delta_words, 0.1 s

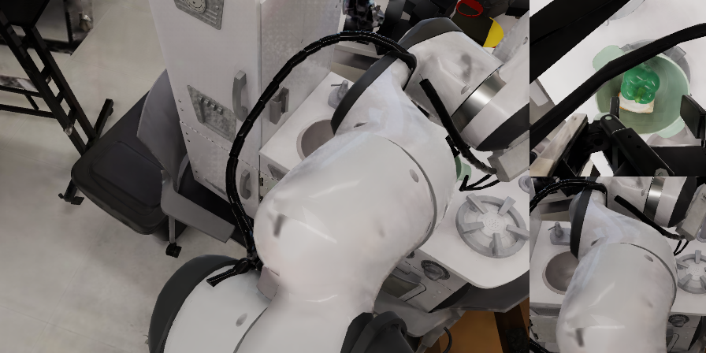R 334 659 436, 1 99 14, -85 8 -52, 60. Camera 1064, 0 86 51, 100 0 0

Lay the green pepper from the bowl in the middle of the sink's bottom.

R right 1 up 3 away 3 tipaway 1 open 1
